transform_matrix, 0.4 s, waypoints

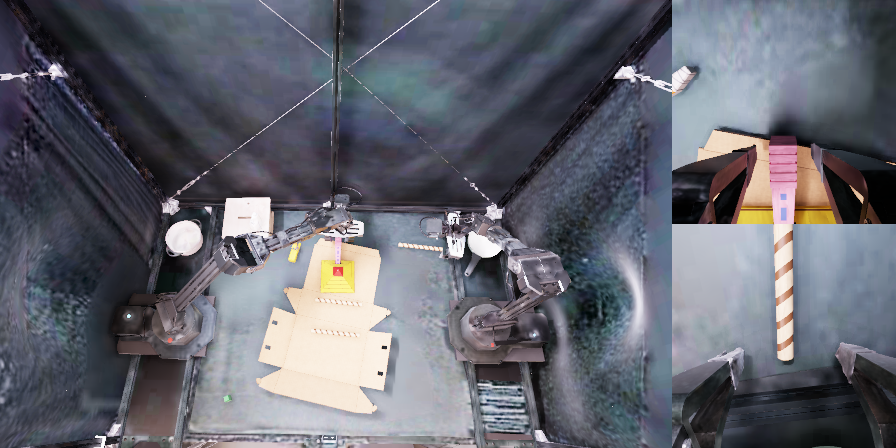R 282 -377 27, 3 27 -96, 100 -9 1, 68. L 299 -17 32, 12 1 -99, -1 -100 -1, 44. Camera -224 7 1250, 43 -1 -90, 1 -100 2
right matrix: 0.086 0.996 0.034 0.282 0.957 -0.092 0.274 -0.377 0.276 0.009 -0.961 0.027; gripper: 0.068
left matrix: 0.992 -0.012 0.123 0.299 -0.013 -1.000 0.009 -0.017 0.123 -0.010 -0.992 0.032; gripper: 0.044

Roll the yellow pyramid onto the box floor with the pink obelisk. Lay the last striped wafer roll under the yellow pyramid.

right matrix: 0.096 0.995 0.039 0.281 0.954 -0.103 0.280 -0.374 0.283 0.010 -0.959 0.020; gripper: 0.028
left matrix: 0.992 -0.014 0.123 0.297 -0.015 -1.000 0.009 -0.018 0.123 -0.011 -0.992 0.031; gripper: 0.000
